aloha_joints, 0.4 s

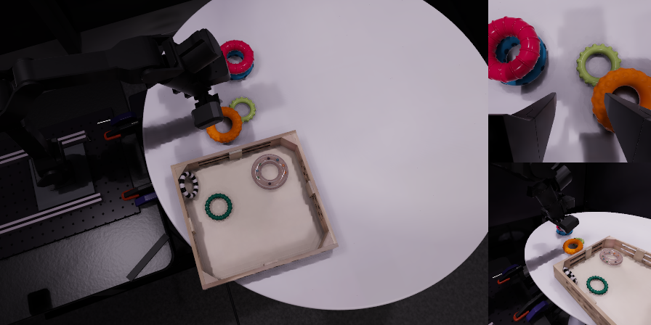R joints 1 98 82 -45 -3 7, 424 16 83, 49 6 -87, -7 -99 -10, 45. Camera 340 -409 899, 10 28 -95, 94 -33 0
[0.020, 1.705, 1.434, -0.790, -0.045, 0.126, 0.52]

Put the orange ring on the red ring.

[-0.051, 1.609, 1.274, -0.724, -0.044, 0.160, 0.52]
